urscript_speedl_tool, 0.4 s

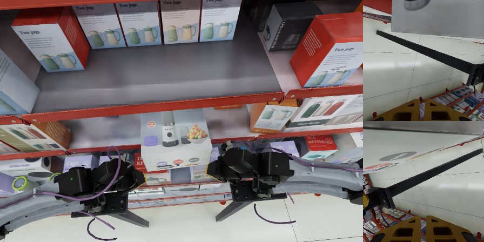R 88 745 224, -69 70 16, 67 71 -20, 0. L -151 754 198, 62 74 25, 69 -67 28, 0. Camera 840, -1 86 51, 100 2 0

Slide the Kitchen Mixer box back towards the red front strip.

speedl(in_tool([0.012, -0.041, 0.067, 0.04, 0.02, 0.01]), a=5) # right
rq_move(255) # right
speedl(in_tool([0.012, 0.041, 0.066, -0.07, 0.05, -0.03]), a=5) # left
rq_move(255) # left
